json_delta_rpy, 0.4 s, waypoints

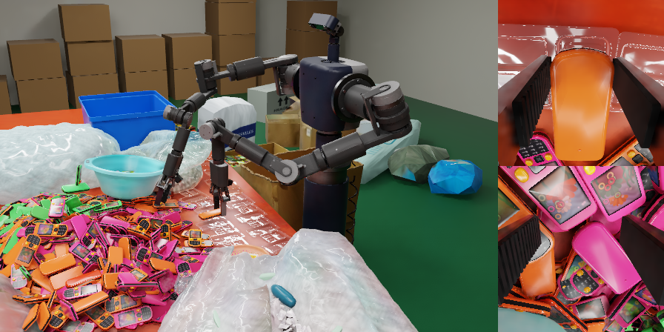R 654 -115 78, 38 10 -92, 49 82 29, 58. L 450 -1 57, -1 1 -100, -20 98 1, 43. Camera 946 1676 875, -32 -88 -34, -94 34 0

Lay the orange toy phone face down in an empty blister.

{"right": {"position": {"x": 28.8, "y": -7.6, "z": 6.4}, "rotation": {"roll": -23.0, "pitch": -11.3, "yaw": 31.9}, "grip": 0.79}, "left": {"position": {"x": -0.1, "y": 0.0, "z": -0.2}, "rotation": {"roll": 0.0, "pitch": 0.0, "yaw": 0.1}, "grip": 0.43}}
